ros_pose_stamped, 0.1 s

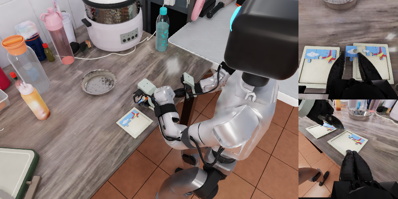R 256 -118 30, 83 41 -38, 44 -90 0, 0. L 345 -22 33, 64 -14 -75, -22 -98 0, 28. Camera 57 466 741, 30 -56 -78, -88 -47 0
right_pose: {position: {x: 0.2557, y: -0.1179, z: 0.0301}, orientation: {x: -0.810, y: -0.186, z: -0.541, w: 0.127}}
right_gripper: {position: 0.0000}
left_pose: {position: {x: 0.3450, y: -0.0219, z: 0.0332}, orientation: {x: 0.930, y: -0.101, z: 0.350, w: 0.040}}
left_gripper: {position: 0.0280}

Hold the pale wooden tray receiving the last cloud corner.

right_pose: {position: {x: 0.2557, y: -0.1180, z: 0.0302}, orientation: {x: -0.810, y: -0.186, z: -0.541, w: 0.126}}
left_pose: {position: {x: 0.3391, y: -0.0509, z: 0.0279}, orientation: {x: 0.932, y: -0.117, z: 0.341, w: 0.041}}
left_gripper: {position: 0.0214}
